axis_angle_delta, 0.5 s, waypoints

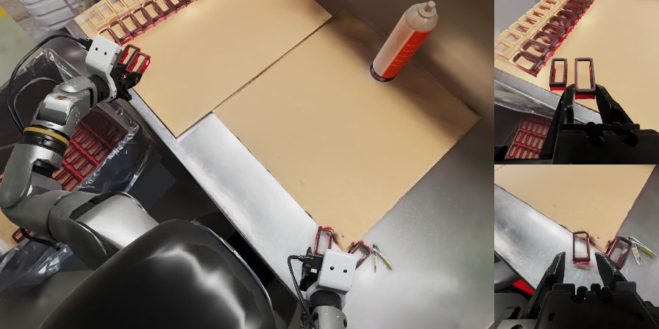R 195 -88 38, 58 39 -72, 55 -84 -1, 45. L 171 455 43, 72 27 -65, 36 -93 1, 27. Camera 90 7 693, 18 19 -96, 73 -68 0

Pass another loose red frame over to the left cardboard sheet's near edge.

right position: 0.5 0.3 -2.0; rotation: -0.23 -0.05 0.97 1.0; gripper: 3.5
left position: 0.2 0.1 -2.2; rotation: -0.30 0.77 -0.56 0.4; gripper: 1.7
